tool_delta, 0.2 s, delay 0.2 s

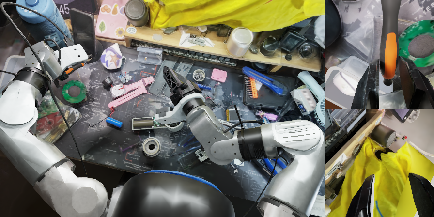R 22 544 239, -40 32 86, -60 -80 2, 37. L -298 664 285, -14 98 16, 52 21 -83, 19. Camera 737, 0 96 26, 100 0 0

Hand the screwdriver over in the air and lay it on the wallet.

R500500500500500500501 L492499502501497500481
